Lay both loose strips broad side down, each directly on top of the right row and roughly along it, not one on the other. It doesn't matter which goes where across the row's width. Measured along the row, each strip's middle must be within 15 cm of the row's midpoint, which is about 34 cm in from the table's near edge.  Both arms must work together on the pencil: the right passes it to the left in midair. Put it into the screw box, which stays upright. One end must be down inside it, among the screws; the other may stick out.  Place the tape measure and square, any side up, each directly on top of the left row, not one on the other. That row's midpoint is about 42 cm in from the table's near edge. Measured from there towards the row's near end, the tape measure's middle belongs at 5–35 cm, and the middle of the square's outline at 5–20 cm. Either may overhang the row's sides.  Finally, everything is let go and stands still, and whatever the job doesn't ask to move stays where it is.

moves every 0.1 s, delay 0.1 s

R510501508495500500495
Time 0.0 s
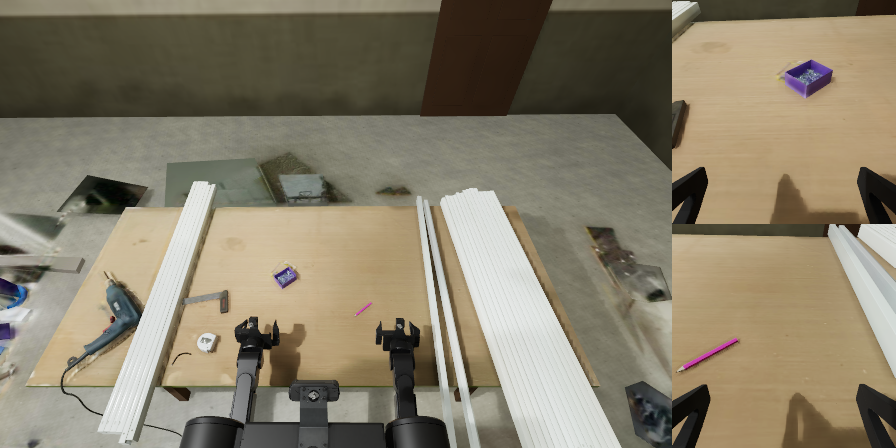C548 R549787391503537593600497497099e558783272 L431785393500536593600502499099e418784273

R520500516491501501495 L499502498
R531494526491502500489 L499502498
R535494528490502500492
R534498526488501500489
R534500525488502500493
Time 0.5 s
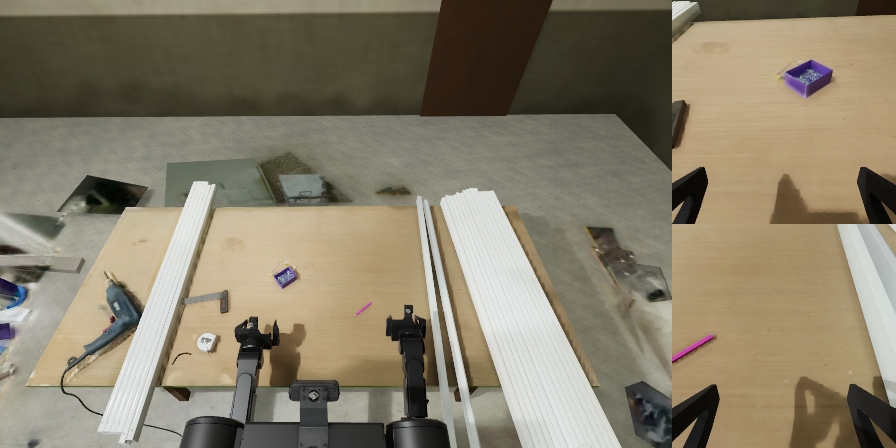C548 R558788398502555584600499498085e564782283 L431785393500536593600502499099e418784273

R535499527488502500489
R533499526488502501492
R535499526488502500489
R534500525487502501493
R535501526487502501489
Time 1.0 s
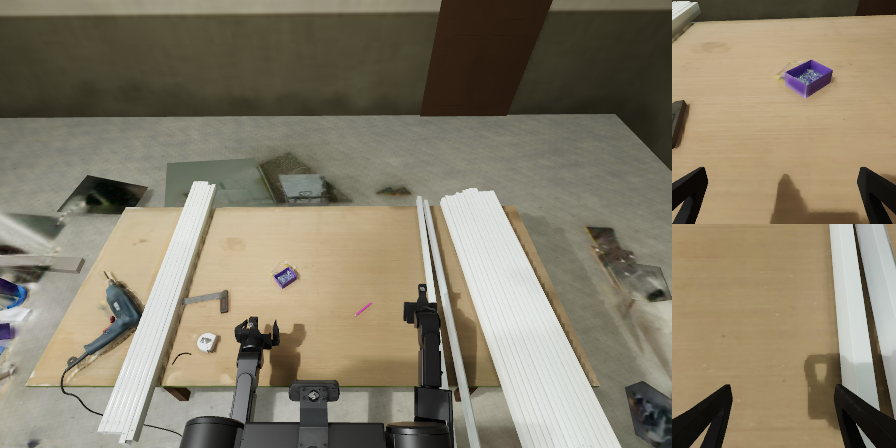C548 R573789409503573568600499497067e574775300 L431785393500536593600502499099e418784273

R533500526488502501492
R533501524487502501489
R530503523486501501493
R520502516491501501500
R516508512494501501494
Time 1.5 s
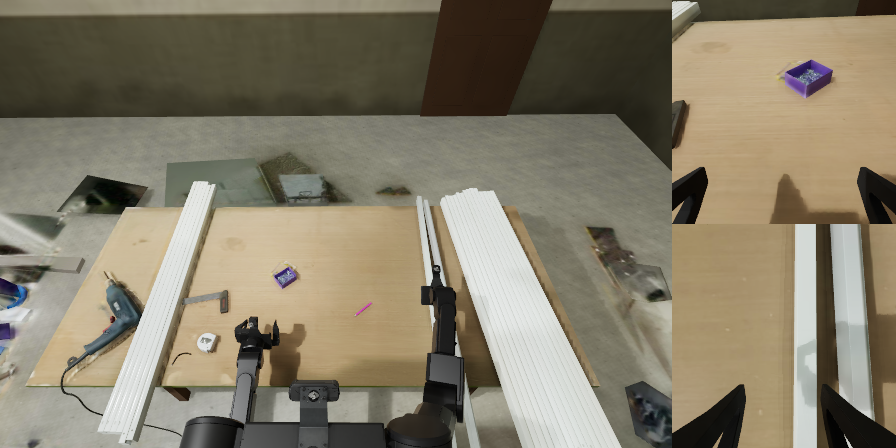C548 R587789420503586550600499494050e581764318 L431785393500536593600502499099e418784273

R512516508493500501494
R515516509493501501500
R512504508497501500500
R507505504
R503509502
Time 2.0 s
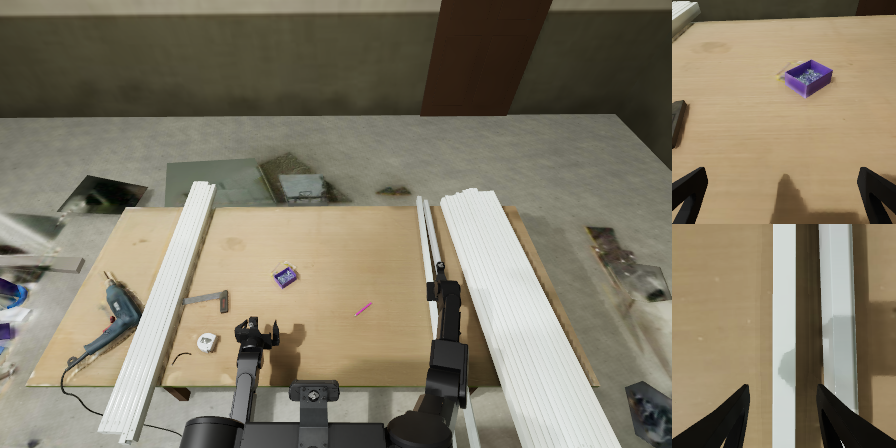C548 R592794423502590543600500494045e583758324 L431785393500536593600502499099e418784273

R502510501
R501508501
R501507501
R500508501
R500508501
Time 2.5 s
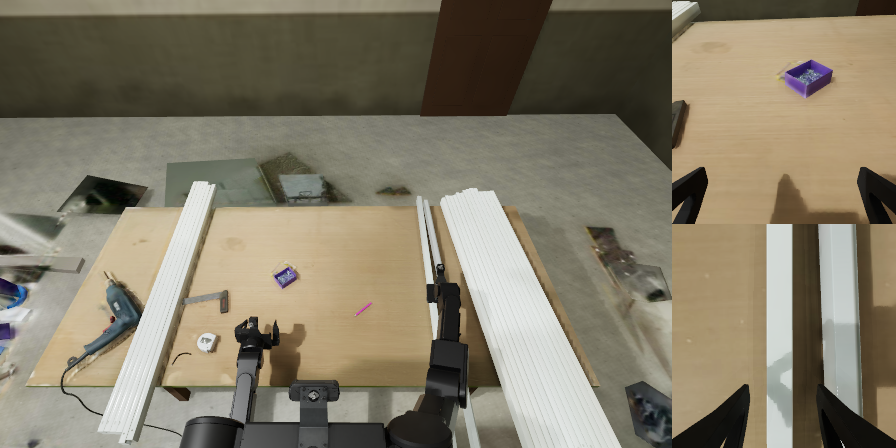C548 R593798424503590543600500493045e583758325 L431785393500536593600502499099e418784273

R499507501
R499504501
hold
hold
hold
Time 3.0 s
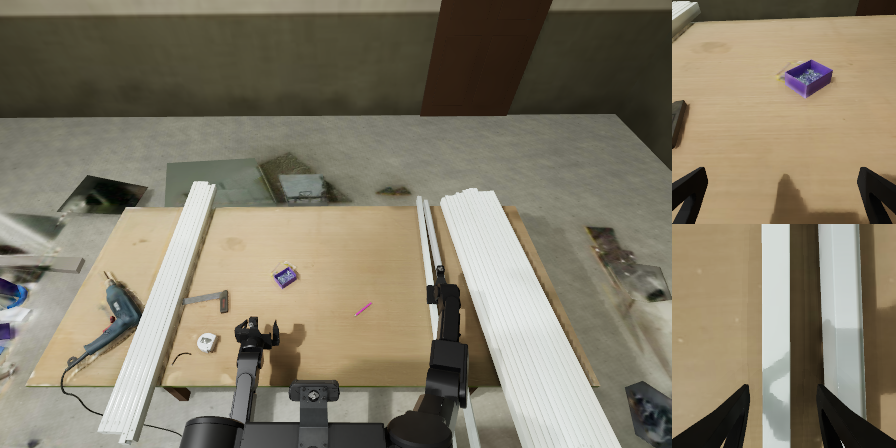C548 R593800423503591542600500493045e583758325 L431785393500536593600502499099e418784273

hold
hold
R500498501
R500498502
R500498501
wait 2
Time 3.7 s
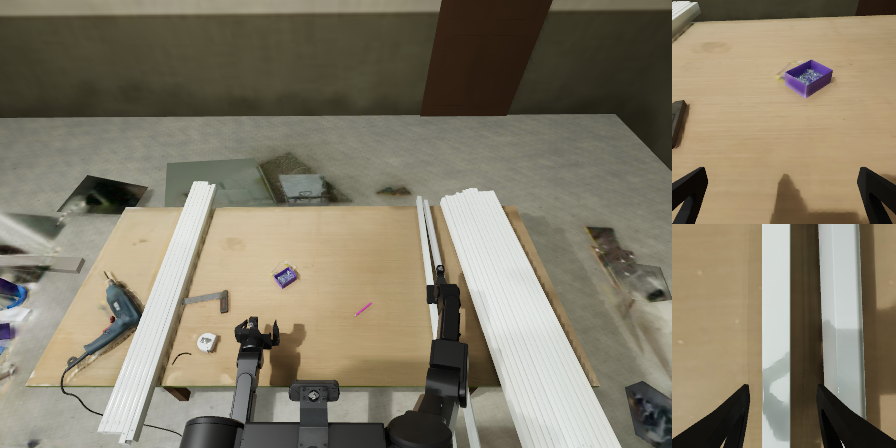C548 R593800424503591542600500494045e583758325 L431785393500536593600502499099e418784273

hold
R498505500
R496509500
R495511498
R495513498
R495514498
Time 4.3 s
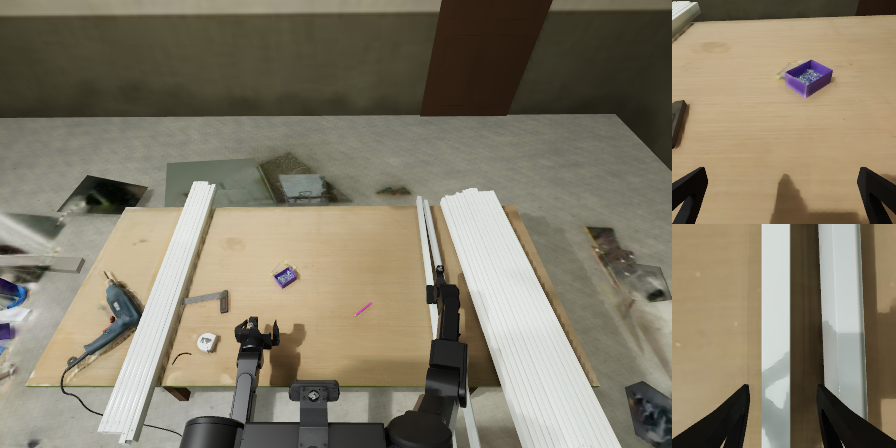C548 R593800424503590543600499494045e583758325 L431785393500536593600502499099e418784273

R496515497
R496514497
R496513497
R496513497
R495510498
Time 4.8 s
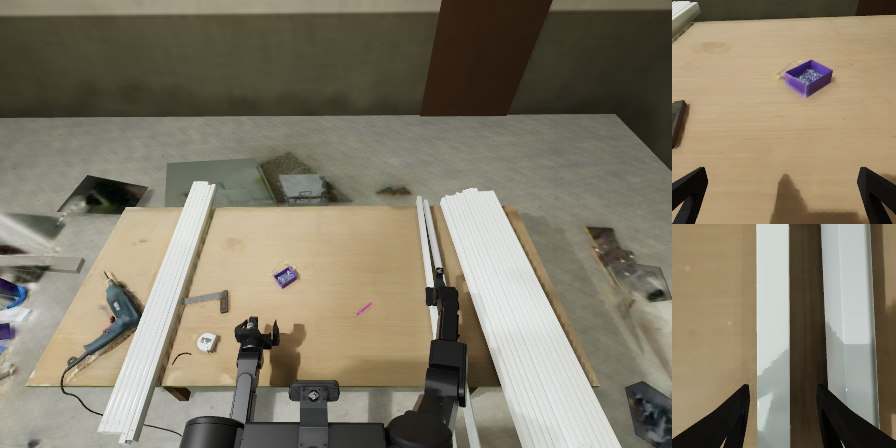C548 R594804424504590543600499493045e583758325 L431785393500536593600502499099e418784273

R495508497
R495505498
R496505499
R496505499499499501460
R496505498499500501460
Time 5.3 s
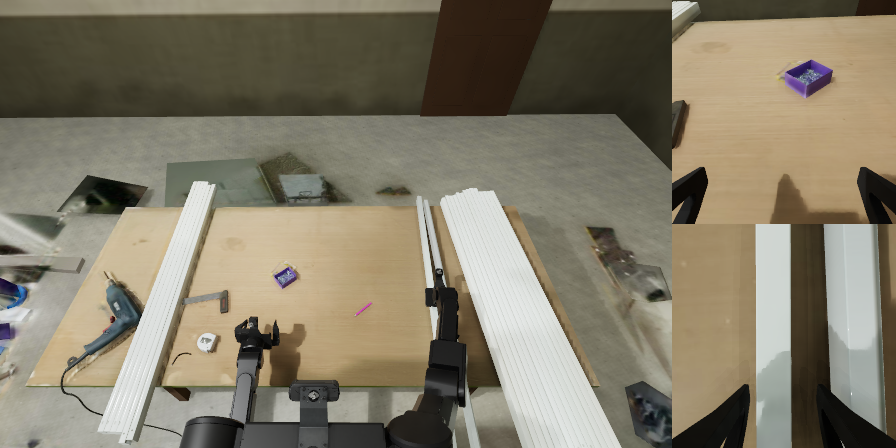C548 R593806424503590543600500494029e583758325 L431785393500536593600502499099e418784273

R497503499499500500471
R498502499499500500481
R499501499500500500481
R499501499500500500481
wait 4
R500488500
R500475500
R500463502
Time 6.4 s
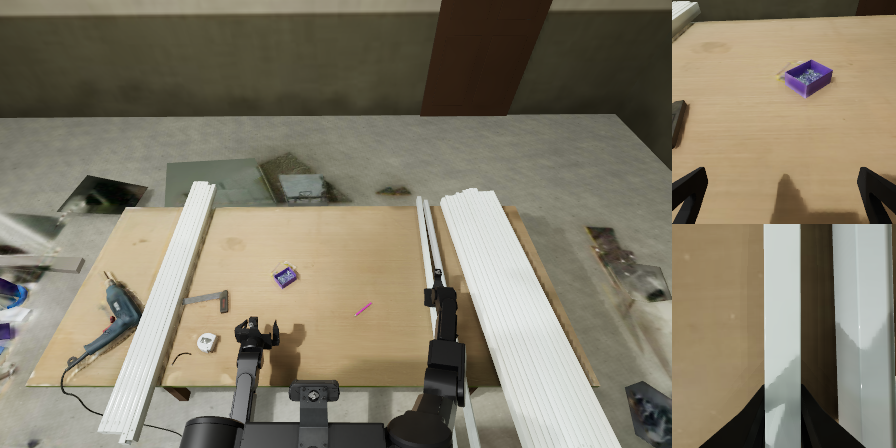C548 R592804423503592539600499494020e582758325 L431785393500536593600502499099e418784273

R503457504503500500490
R513455504504500497490
R523455504505500494490
R539464503505500490490
R546472502505500488490
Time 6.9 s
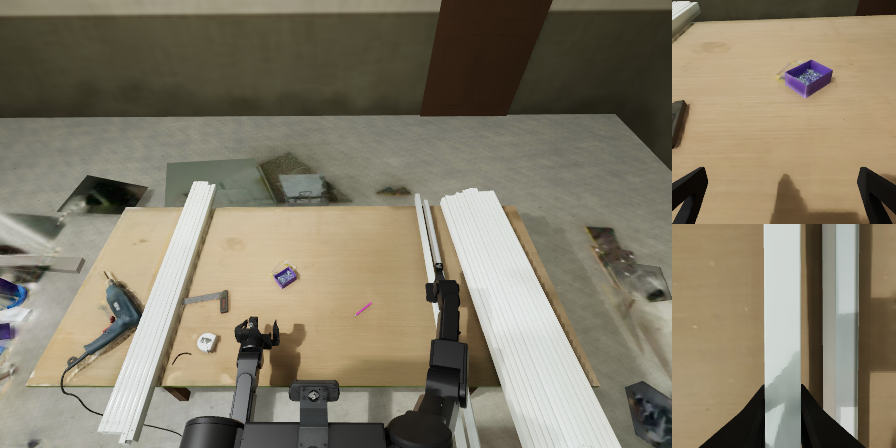C548 R596792421507592539600494496020e585757324 L431785393500536593600502499099e418784273

R547480500504500488490
R545485499503499488490
R545488497501499488490
R546488496501500487490
R547487496502500487490
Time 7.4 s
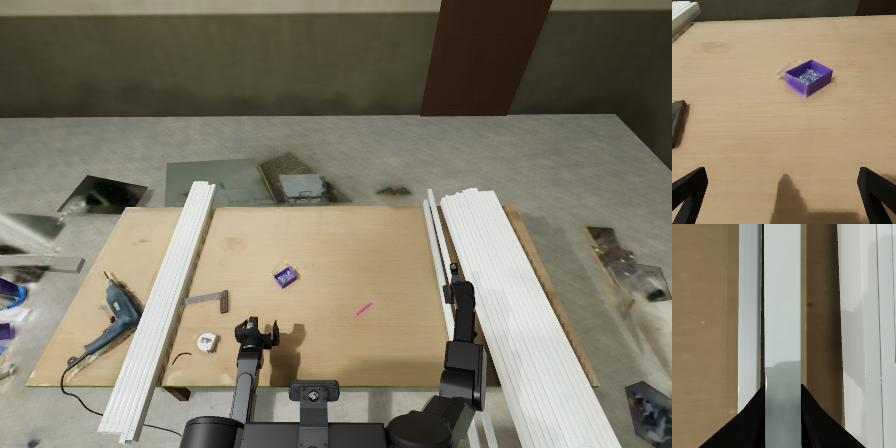C548 R615791419525588540596473499020e594752321 L431785393500536593600502499099e418784273

R545486497502500488490
R546487496501500488490
R546487496502500488490
R547485496502500488490
R547485496502500488490
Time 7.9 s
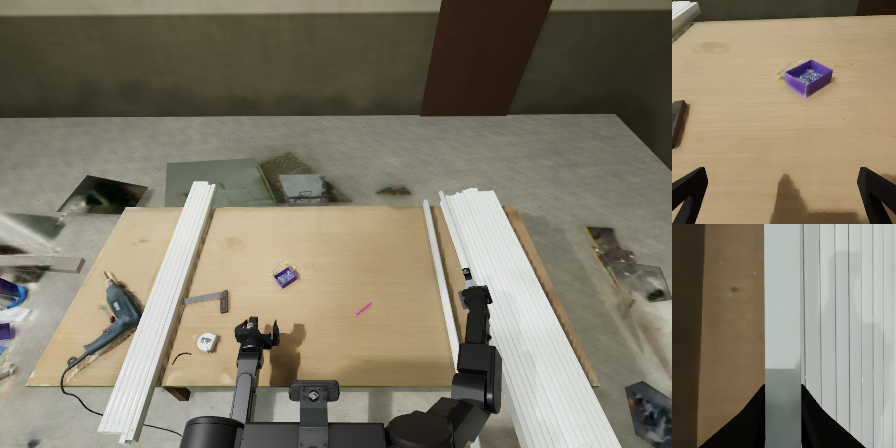C548 R631791416539582542590456502020e600747319 L431785393500536593600502499099e418784273

R547485496502501488490
R547485496502501488490
R547485495502501488490
R547484494501501488490
R547488494501501488490
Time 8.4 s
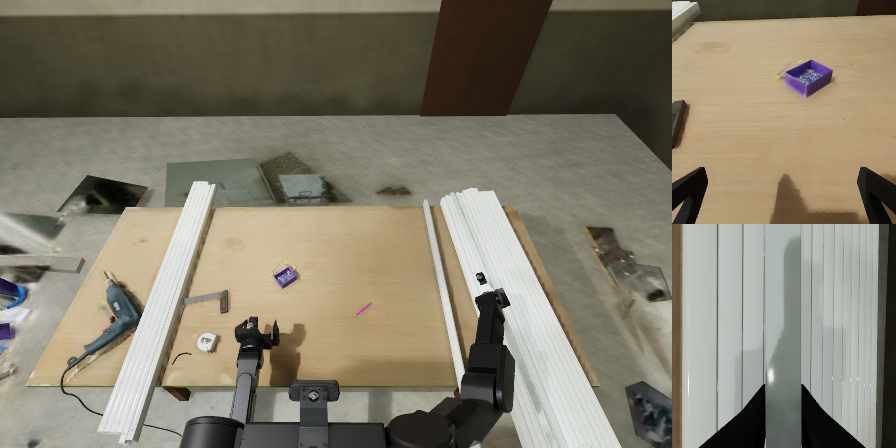C548 R649790414553572544579439504020e604741318 L431785393500536593600502499099e418784273

R546491495502501489490
R532501495501502493490
R521509495501503497490
R511510499
R504507503
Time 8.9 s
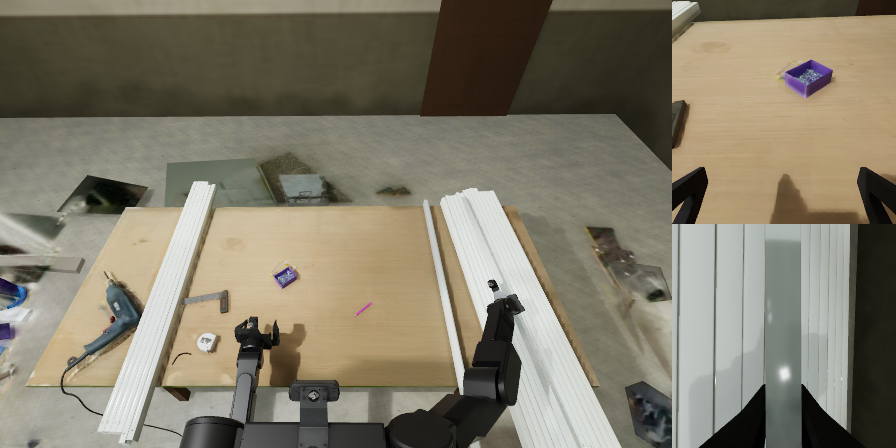C548 R664795410562564544571429504020e605737321 L431785393500536593600502499099e418784273

R501500504501500500523
R500499502500500501523
R500499501500500500519
R502498501
R501498501
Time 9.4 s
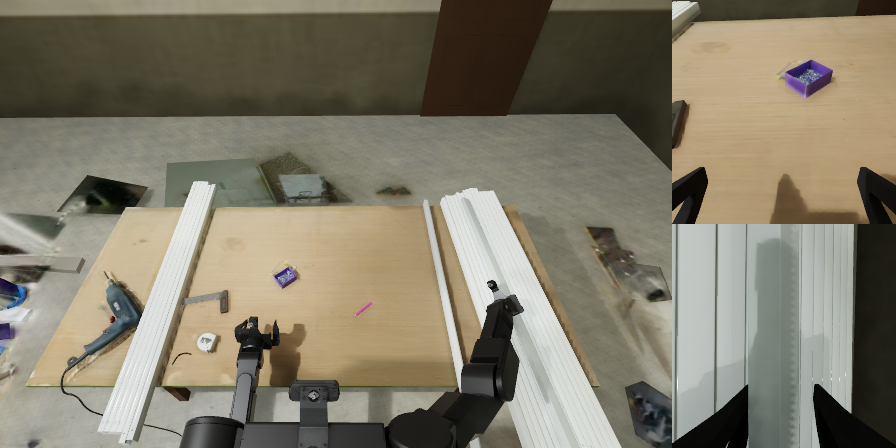C548 R663795411562564545570429504040e604736323 L431785393500536593600502499099e418784273

R502498501
R501498501
R496498501
R490498501
R485498502
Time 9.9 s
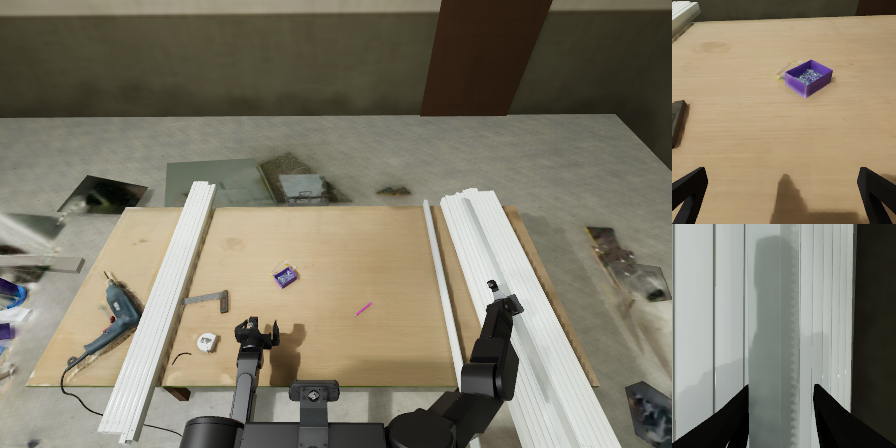C548 R662795411563564543570429504040e604737323 L431785393500536593600502499099e418784273

R484499502
R484496502502499502500
R483493503502499504500
R483484502501499509500
R484476500500499514500
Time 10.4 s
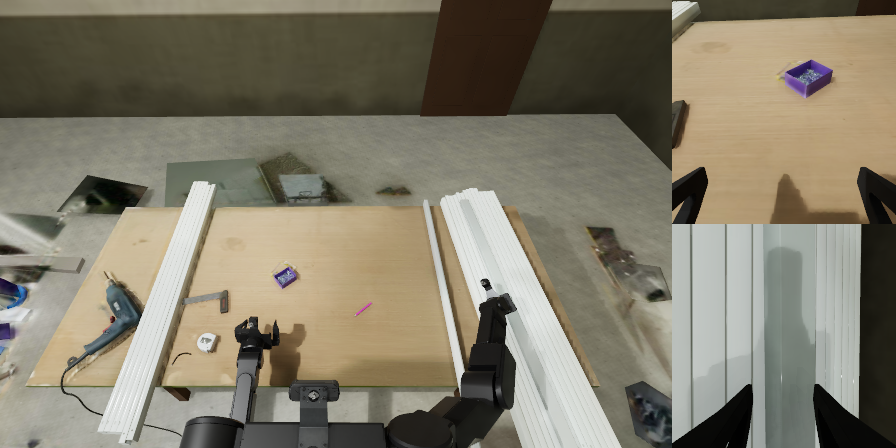C548 R655795412559568543574433504040e604740319 L431785393500536593600502499099e418784273

R491468500502499514500
R498465498502500512500
R502476499502501506500
R504485503503501501500
R503491502
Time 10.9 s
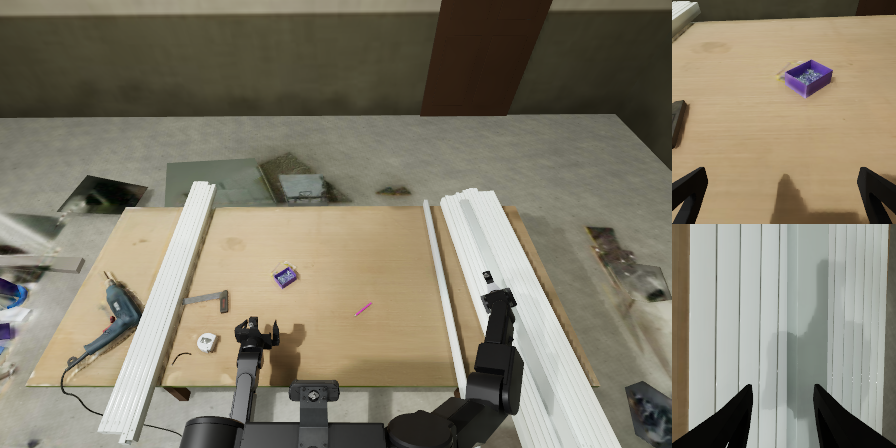C548 R648787412543579543587450505040e607739316 L431785393500536593600502499099e418784273

R503492501
R503493500
R503493501
R502494501
R503495500
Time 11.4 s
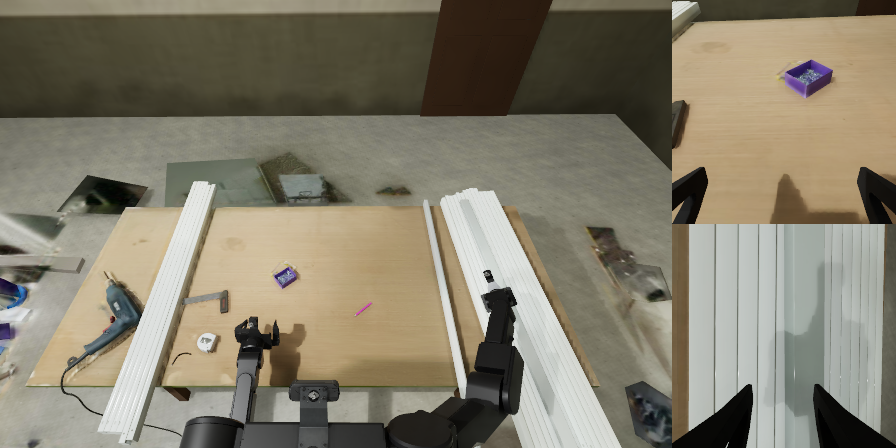C548 R648786412543579543587450505040e607739316 L431785393500536593600502499099e418784273

R503496499
R502497499
hold
hold
hold
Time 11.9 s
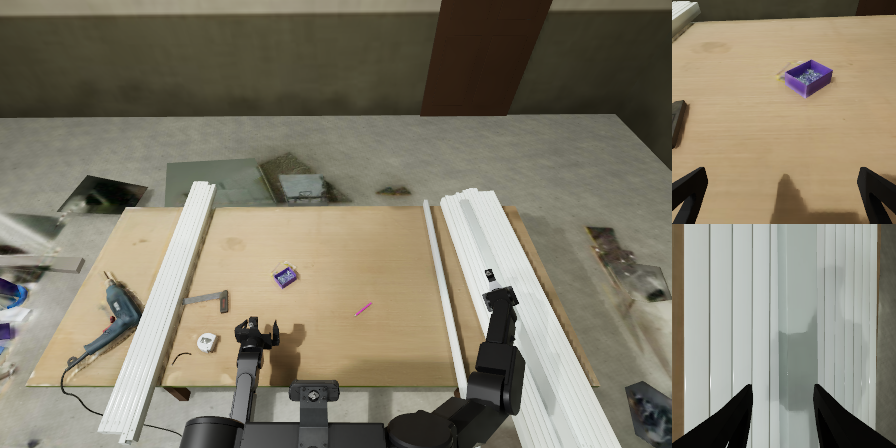C548 R649784412543579544587450504040e607739316 L431785393500536593600502499099e418784273

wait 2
R489503501500500504500
R477504502500500507500
R468505505500500509500
R459513506499500511500
R457515506499499512500
R460513505500499512500
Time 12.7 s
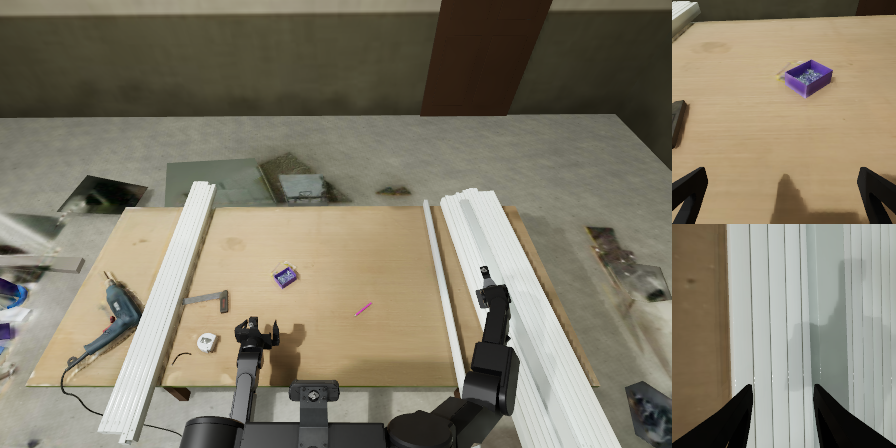C548 R636784414531585543594465501040e604743317 L431785393500536593600502499099e418784273

R463511503500501511500
R461511503499501511500
R459512504499499512500
R461511505500500512500
R463512503499501511500
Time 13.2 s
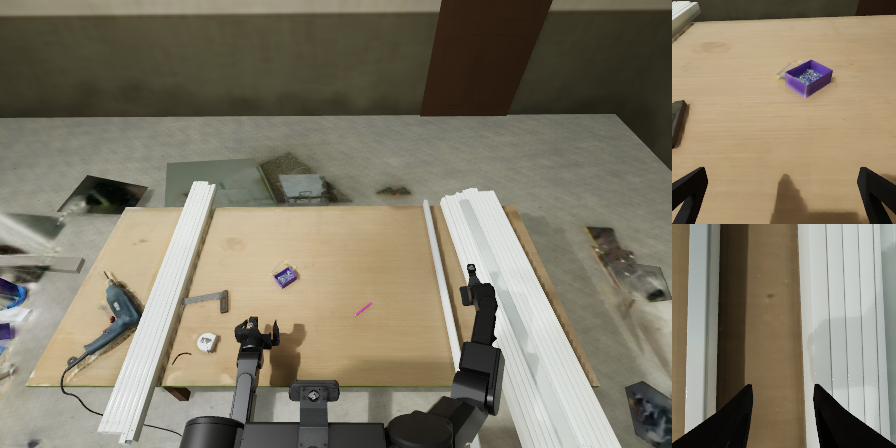C548 R620786416515589543599485499040e598749318 L431785393500536593600502499099e418784273

R461513502499500511500
R473511501499499507500
R481516500499499505500
R485520500499500505500
R482525499498500505500
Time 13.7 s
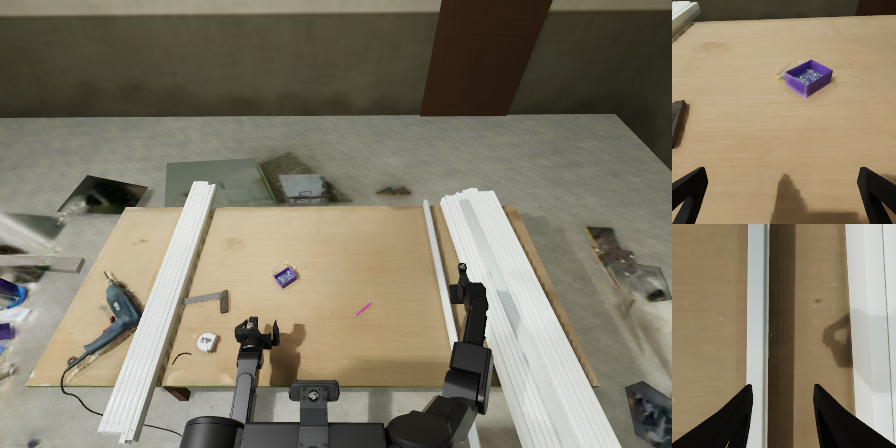C548 R610788418505590544600496498040e594753320 L431785393500536593600502499099e418784273

R485524496497500504500
R491523495497500503500
R495521496
R495522496
R494521496
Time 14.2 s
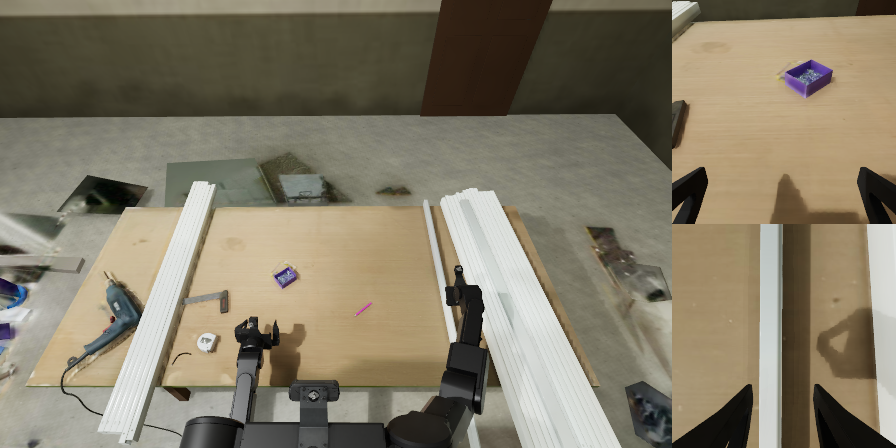C548 R608793418502590544600499498040e592754320 L431785393500536593600502499099e418784273

R493521496
R493521496
R493521495
R493518495
R492516495
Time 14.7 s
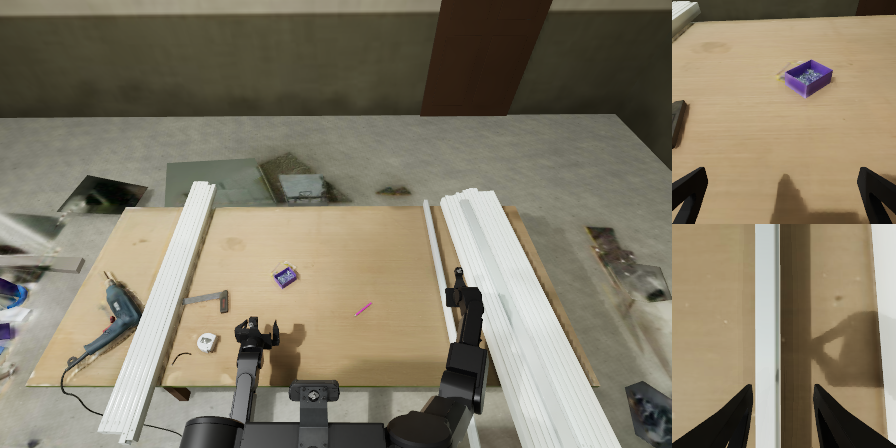C548 R608795418501590544600500497040e592754320 L431785393500536593600502499099e418784273

R493515495
R493515495
R493515495
R493515495
R494512496
R497506498
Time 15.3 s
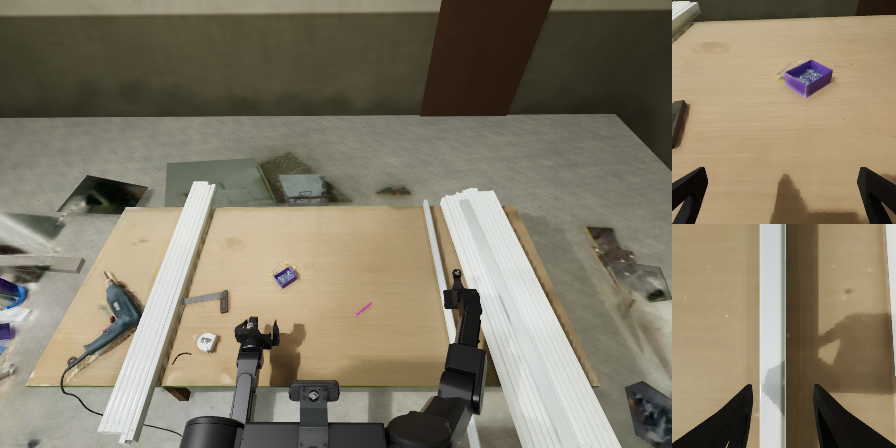C548 R607798417501591542600500498040e591755320 L431785393500536593600502499099e418784273

R500501500
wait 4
R498501501
R495503501
R495508500
R497511500
R499513497
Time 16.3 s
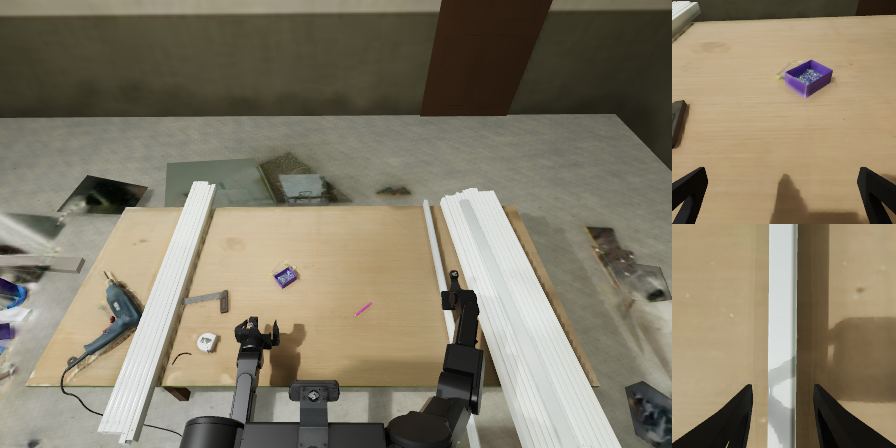C548 R605801418501590543600500498040e590756320 L431785393500536593600502499099e418784273

R500508497
R499507499
R499507500
R499509499
R499508500
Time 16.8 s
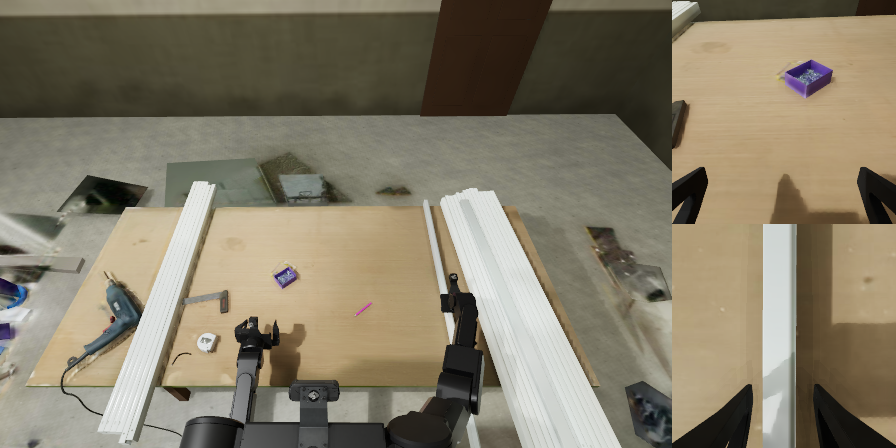C548 R606805417501591542600500498040e590756320 L431785393500536593600502499099e418784273

R499505500
R499502500
R499499501
R499499501
R499499501
R499499501501500500460
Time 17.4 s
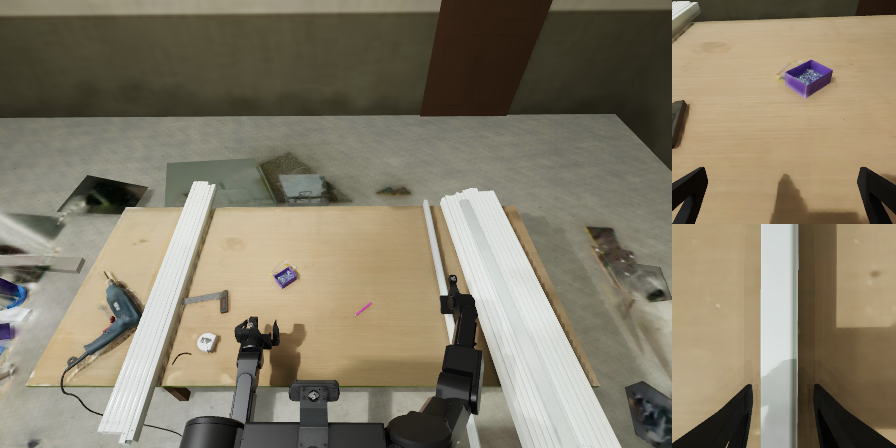C548 R606806417501591541600500498040e590756320 L431785393500536593600502499099e418784273

R499499501501500500460
R499499501500500500474
R499500500500500500481
R499499501501500500481
R499499501500500500481
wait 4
R499488500
R500475500
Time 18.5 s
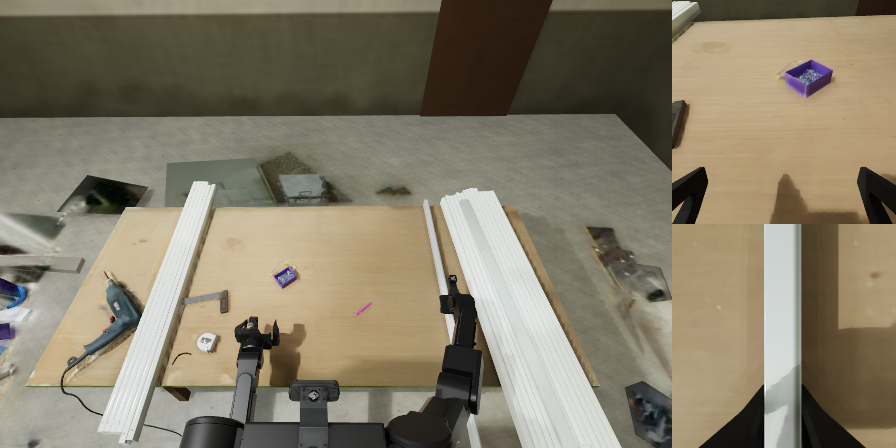C548 R605806417501592540600500498020e590756320 L431785393500536593600502499099e418784273

R501463502
R505456504504501499490
R514454507505500494490
R522455507505499490490
R537464507504500484490
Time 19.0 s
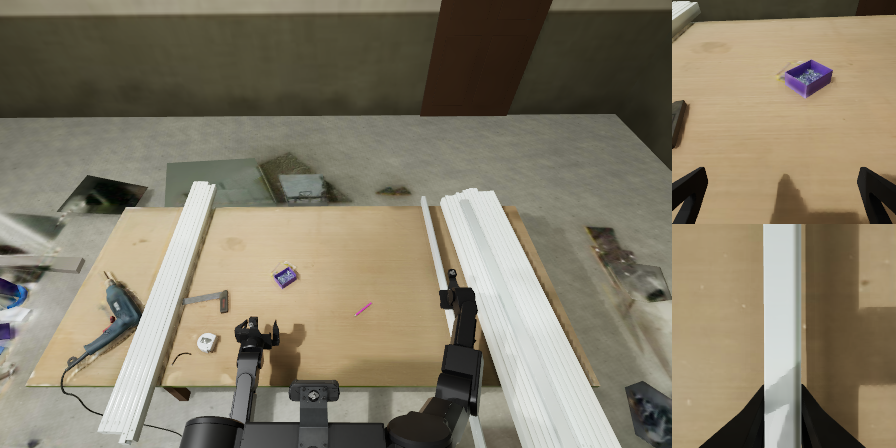C548 R604796416503592538600498499020e590756320 L431785393500536593600502499099e418784273

R546470509505499480490
R544476509505499480490
R545483505503499480490
R545487504502499480490
R547486504501500480490
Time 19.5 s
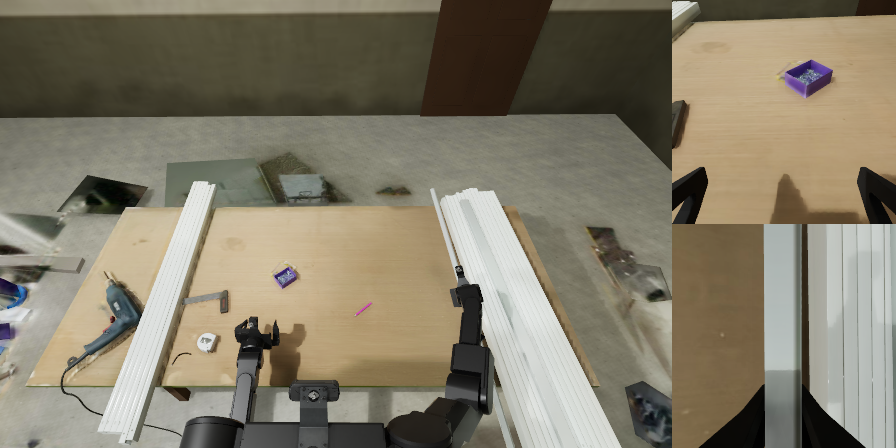C548 R623791418534584543592461503020e596750319 L431785393500536593600502499099e418784273

R547484504502501481490
R546482505503500480490
R545487504502500481490
R544492502501501482490
R531500501501502489490
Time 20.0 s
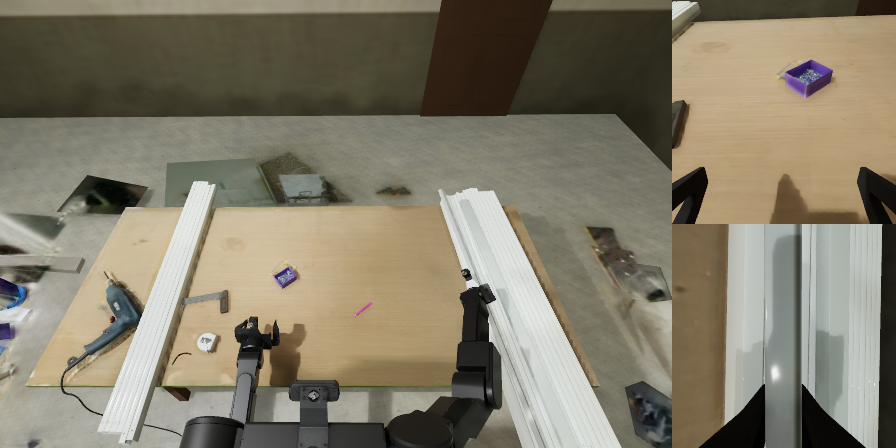C548 R640791420559567545573432505020e599745321 L431785393500536593600502499099e418784273

R520508499501502496490
R512507501
R507503503
R503499504501501500523
R502499502501501500523
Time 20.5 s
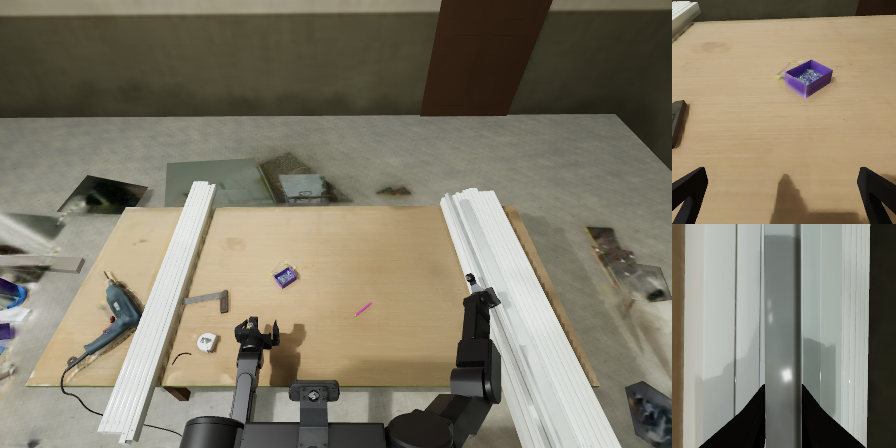C548 R645795419562564545570429504022e599744324 L431785393500536593600502499099e418784273

R502498501500501500519
R502497501
R502498501
R502498501
R502498501
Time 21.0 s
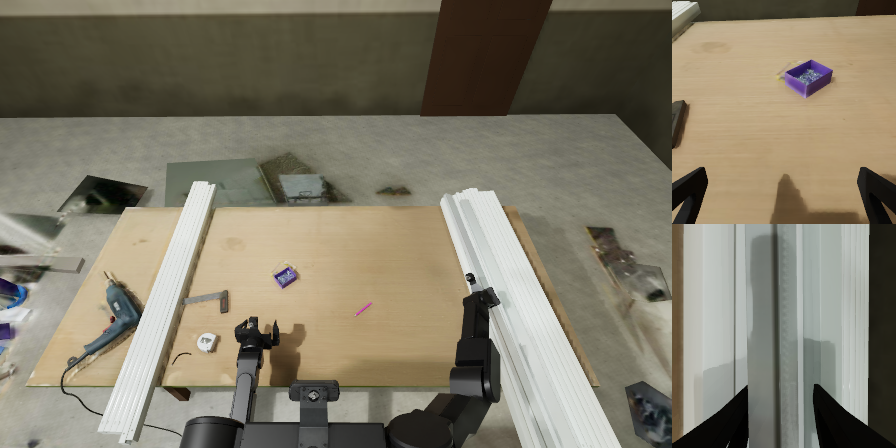C548 R645795419563564545570429503040e598744324 L431785393500536593600502499099e418784273

R497498500
R491498500
R486498501
R483499502
R484497501502499502500
